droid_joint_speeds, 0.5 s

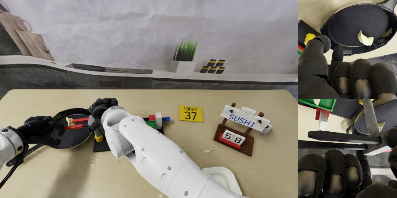R joints -57 -93 37 -69 -60 17 15, 514 190 135, -9 57 -82, -99 -11 3, 39, tips -46 -136 188, -29 -185 189, -26 -129 97, -21 -133 86, 2 -125 79. L joints 97 -37 -80 -102 45 -3 -17, 461 307 110, 7 -41 -91, 99 17 0, 12, tips -28 138 198, -11 153 189, -20 121 110, -9 124 99, -1 121 84. Camera 163 -12 615, 70 1 -72, 0 -100 -1

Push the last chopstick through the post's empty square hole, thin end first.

[0.00, 0.00, 0.00, 0.01, 0.00, 0.00, 0.00, 1.00, 0.000, 0.000, 0.000, 0.000, 0.000, 0.000, 0.000, 0.000, 0.000, 0.000, 0.000, 0.000, 0.000, 0.000, 0.000, -0.02, -0.04, 0.03, -0.04, 0.01, 0.06, -0.04, 0.85, 0.000, 0.000, 0.000, 0.000, 0.000, 0.000, 0.000, 0.000, 0.000, 0.000, 0.000, 0.000, 0.000, 0.000, 0.000]
